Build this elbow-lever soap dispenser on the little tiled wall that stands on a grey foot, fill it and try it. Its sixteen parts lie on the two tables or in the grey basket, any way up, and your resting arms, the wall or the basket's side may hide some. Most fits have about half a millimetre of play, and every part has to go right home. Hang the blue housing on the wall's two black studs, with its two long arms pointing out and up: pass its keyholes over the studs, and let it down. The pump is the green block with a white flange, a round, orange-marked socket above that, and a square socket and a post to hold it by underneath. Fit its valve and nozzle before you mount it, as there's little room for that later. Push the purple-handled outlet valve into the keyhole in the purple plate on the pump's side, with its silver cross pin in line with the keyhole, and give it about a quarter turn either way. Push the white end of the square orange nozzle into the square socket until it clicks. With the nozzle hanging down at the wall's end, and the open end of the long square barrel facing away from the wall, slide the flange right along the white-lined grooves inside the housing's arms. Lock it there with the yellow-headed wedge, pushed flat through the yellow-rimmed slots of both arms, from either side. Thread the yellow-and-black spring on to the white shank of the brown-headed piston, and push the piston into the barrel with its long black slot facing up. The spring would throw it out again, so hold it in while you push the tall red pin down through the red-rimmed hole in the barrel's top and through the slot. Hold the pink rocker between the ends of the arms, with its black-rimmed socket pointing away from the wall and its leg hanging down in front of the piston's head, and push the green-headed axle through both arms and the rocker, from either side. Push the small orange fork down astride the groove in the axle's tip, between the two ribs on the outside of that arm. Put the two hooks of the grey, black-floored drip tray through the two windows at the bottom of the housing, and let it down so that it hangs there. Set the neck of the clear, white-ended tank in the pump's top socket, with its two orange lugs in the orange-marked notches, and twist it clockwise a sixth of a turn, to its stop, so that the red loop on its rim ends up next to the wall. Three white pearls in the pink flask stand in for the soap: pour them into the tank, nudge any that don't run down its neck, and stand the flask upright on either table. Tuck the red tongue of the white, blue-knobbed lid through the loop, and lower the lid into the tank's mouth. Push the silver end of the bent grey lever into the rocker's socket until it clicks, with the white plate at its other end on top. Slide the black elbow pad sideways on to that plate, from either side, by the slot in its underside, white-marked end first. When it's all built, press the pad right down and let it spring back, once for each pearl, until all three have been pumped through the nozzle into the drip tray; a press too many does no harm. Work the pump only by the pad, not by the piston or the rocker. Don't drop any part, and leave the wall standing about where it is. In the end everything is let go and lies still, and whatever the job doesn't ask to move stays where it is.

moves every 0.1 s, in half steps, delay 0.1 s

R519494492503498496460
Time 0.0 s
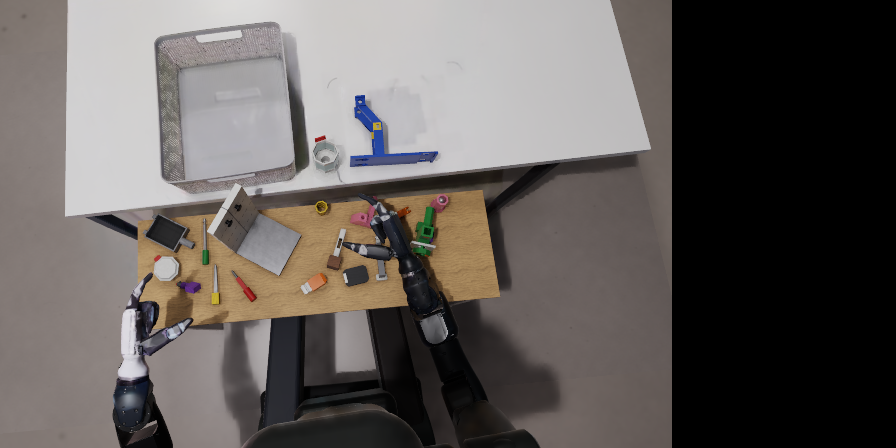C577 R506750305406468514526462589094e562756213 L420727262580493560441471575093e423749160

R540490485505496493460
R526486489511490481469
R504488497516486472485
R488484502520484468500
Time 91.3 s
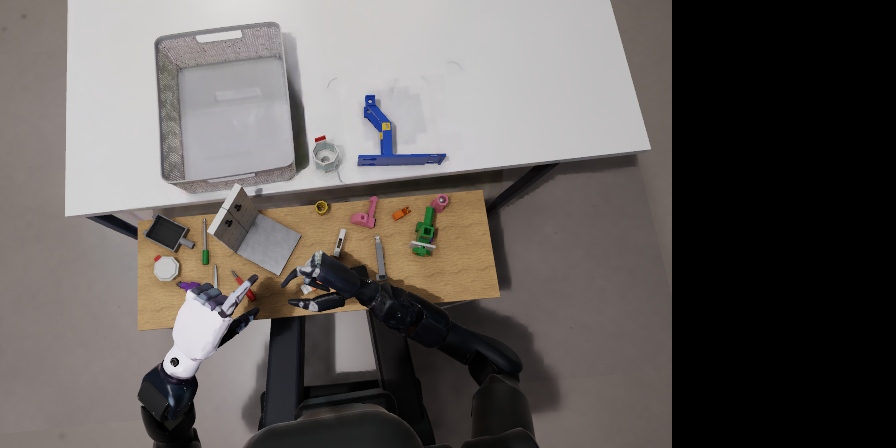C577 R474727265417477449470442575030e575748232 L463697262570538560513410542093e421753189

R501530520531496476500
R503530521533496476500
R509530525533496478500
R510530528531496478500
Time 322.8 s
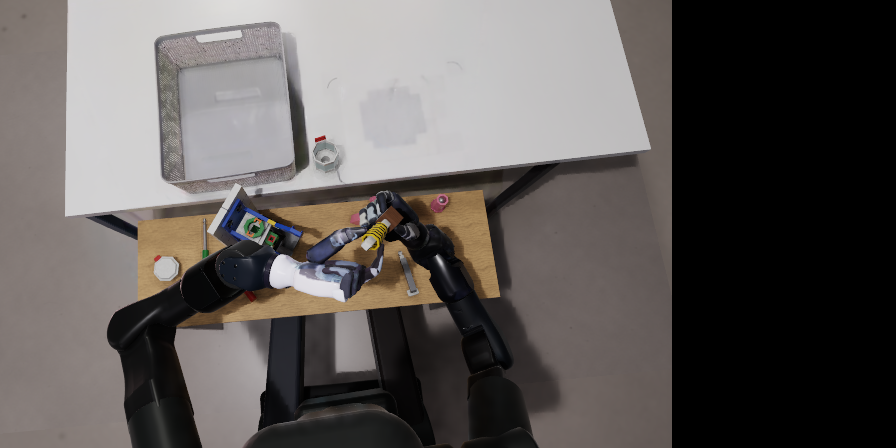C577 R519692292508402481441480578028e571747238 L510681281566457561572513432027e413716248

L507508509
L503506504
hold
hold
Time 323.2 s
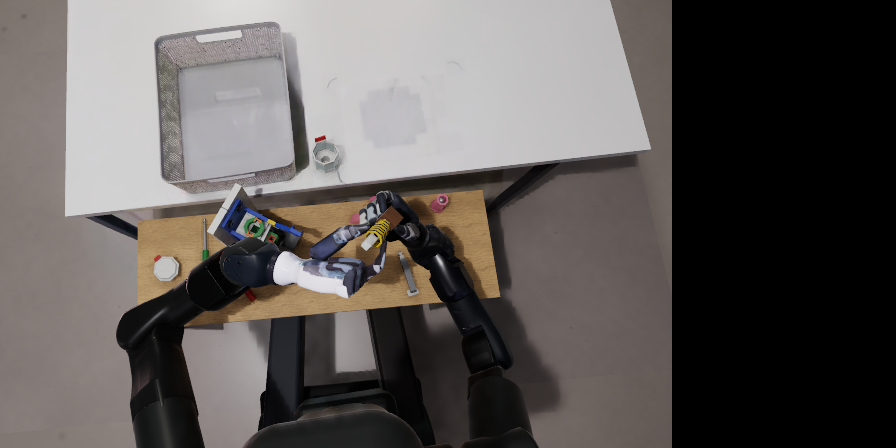C577 R519692292508402481441480578028e571747238 L511683282566457562572512432027e415718247

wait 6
L500500500500500500522
L500500500500500500522
L500500500500500500515
L500498500500500500505
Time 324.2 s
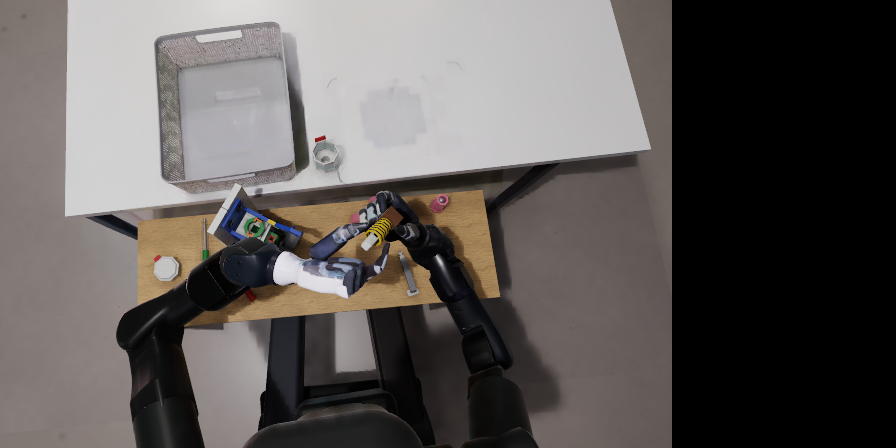C577 R519692292508402481441480578028e571747238 L511683282566457562572512432035e415718247

hold
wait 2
L497488494
L494478487
L487462480
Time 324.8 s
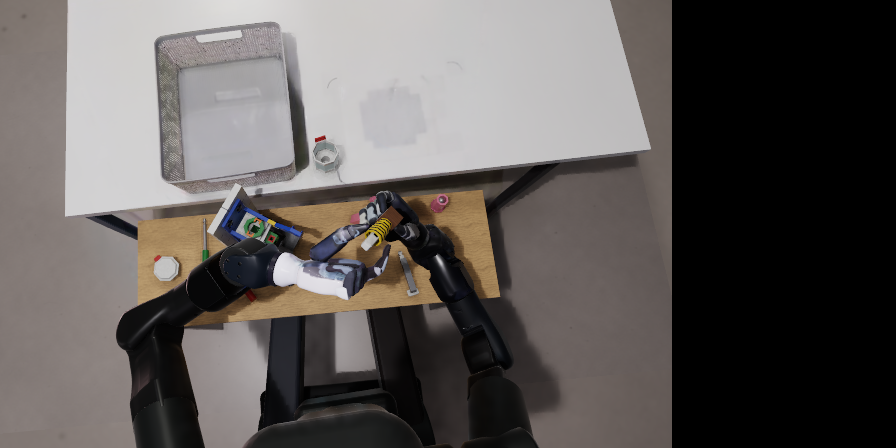C577 R519692292508402481441480578028e571747238 L511681280566457561572512431036e415717248

L481450477
L486464486
L492484497
L497498504
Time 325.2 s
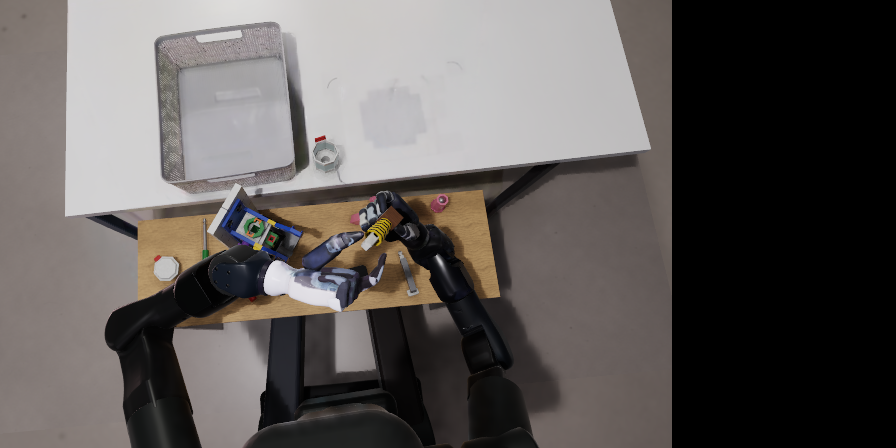C577 R519692292508402481441480578028e571747238 L509675277566456561571513431036e412715248

hold
hold
hold
hold
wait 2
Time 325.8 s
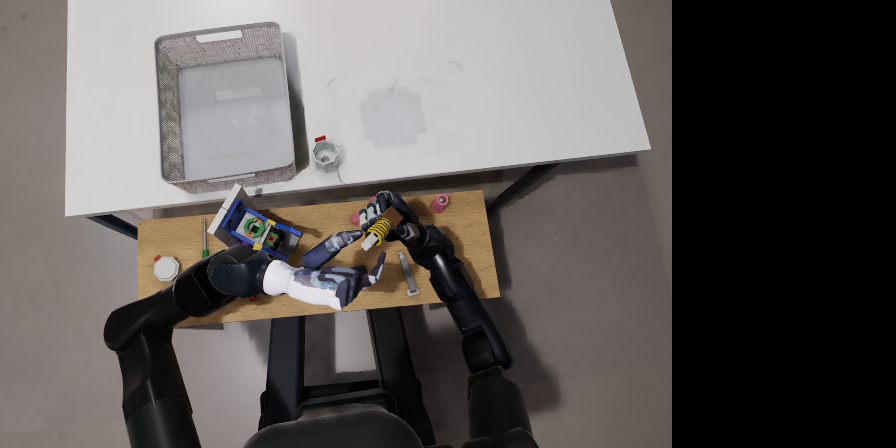C577 R519692292508402481441480578028e571747238 L508675278566457562572512432036e411715247

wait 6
L486516486498498500493
L470530472498498500493
L466556483490490499500
L469570504482480498500
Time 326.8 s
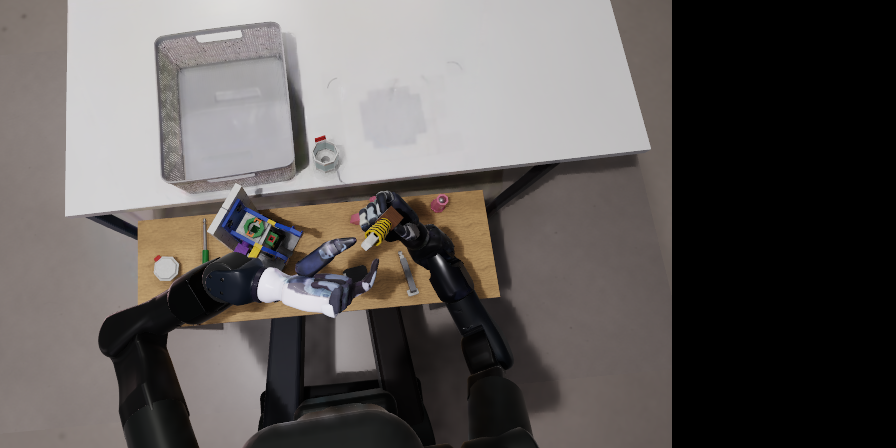C577 R519692292508402481441480578028e571747238 L504679275564458565574511434036e408718243

L479560507482482496500
L479564503482482498500
L477570505480478497500
L482560502484484498500
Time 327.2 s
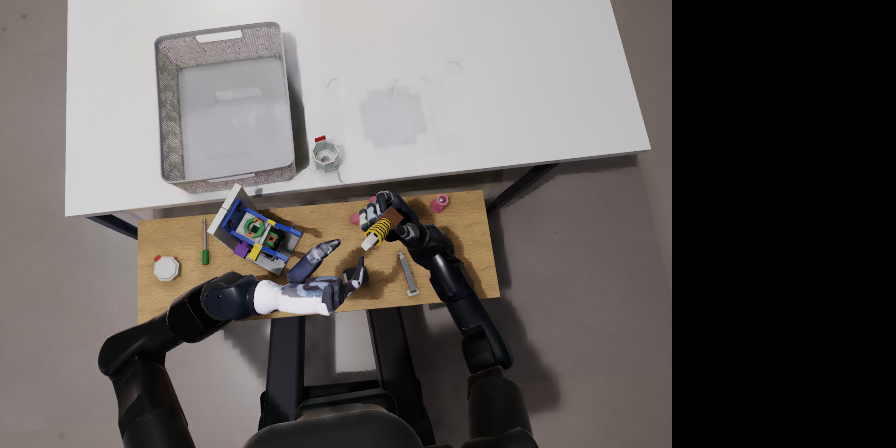C577 R519692292508402481441480578028e571747238 L500690277552465578584501445036e406726234

L482562498482484498500
L476568499480478497500
L480560495482482498500
L479560489482482498500
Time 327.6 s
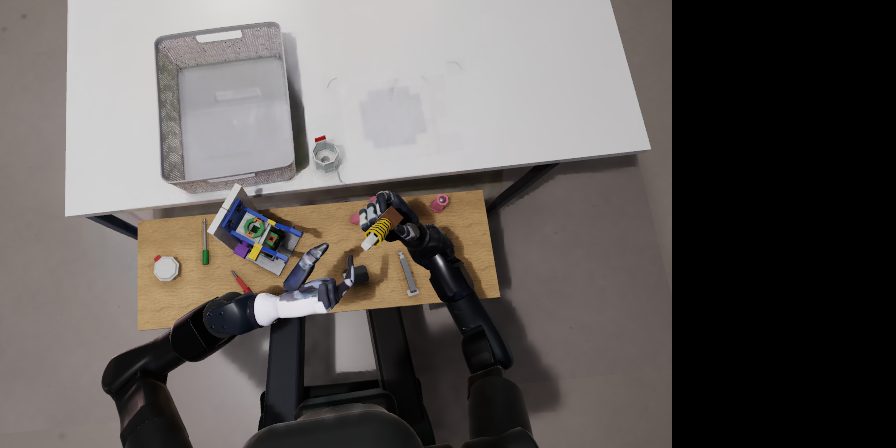C577 R519692292508402481441480578028e571747238 L496701278540474588590493457035e405733224

L473564488482478498500
L480558487484484498500
L478560485482482498500
L470564486480476497500
